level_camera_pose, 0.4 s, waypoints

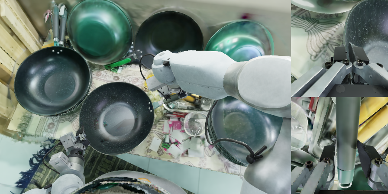R 167 819 366, 34 93 12, -28 -2 96, 29. L -274 859 228, -10 54 83, 91 -29 30, 6. Camera 939, 0 92 39, 100 0 0
R542705342534593512472498596029 L431715307490554583591471530006

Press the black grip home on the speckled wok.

R536706340534593512472498596010 L431715307490554583591471530000
